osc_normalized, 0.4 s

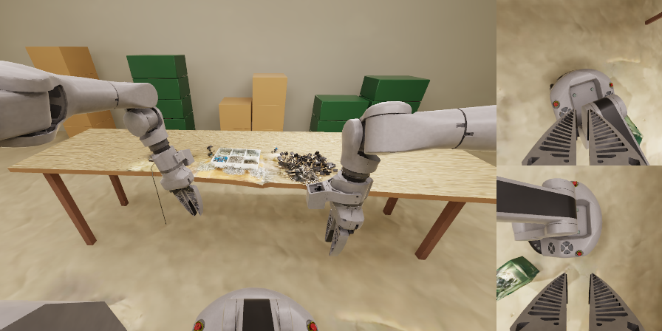R 148 -212 100, 0 0 -100, 100 -8 0, 40. L 282 207 104, -9 -33 -94, -24 -91 34, 19. Base. Camera -236 24 590, 86 1 -51, 1 -100 0

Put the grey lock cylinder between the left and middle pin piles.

[0.000, 0.000, 0.000, 0.000, 0.000, 0.000, 0.33, 0.000, 0.000, 0.000, 0.000, 0.000, 0.000, 0.68, 0.123, -0.010, 0.000]
